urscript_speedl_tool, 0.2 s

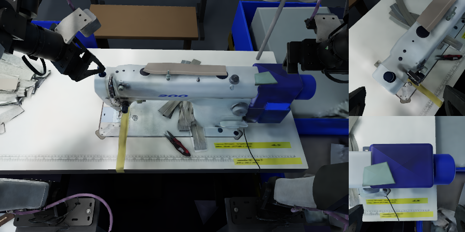R 330 440 416, 2 88 47, 100 -2 0, 90. L -180 442 422, 51 76 41, 65 -3 -76, 76. Camera 758, 3 85 52, 100 -4 0

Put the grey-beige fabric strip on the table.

speedl(in_tool([0.000, 0.000, 0.000, 0.00, 0.00, 0.00]), a=5) # right
rq_move(0) # right
speedl(in_tool([0.067, 0.036, 0.112, -0.45, 0.00, 0.54]), a=5) # left
rq_move(55) # left
